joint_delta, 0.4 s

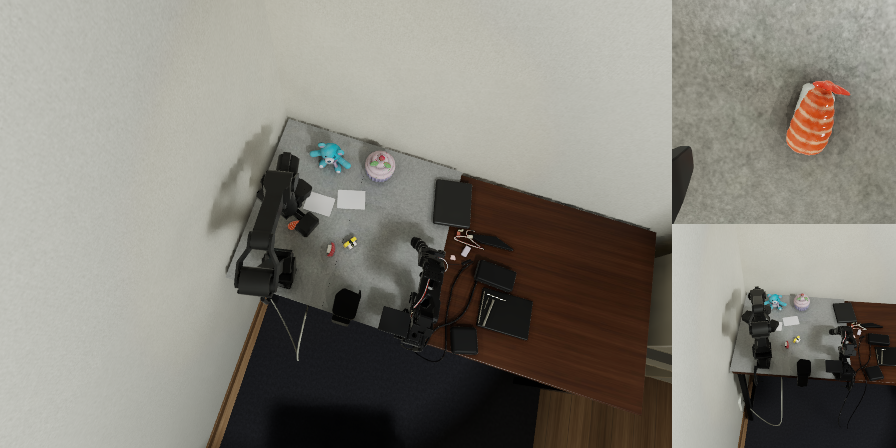R joints 10 68 41 -64 1 34, 162 27 70, -1 -1 -100, -40 -92 2, 86. Camera -168 -199 1183, 30 8 -95, 28 -96 1

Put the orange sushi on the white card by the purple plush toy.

R498501498495498499500
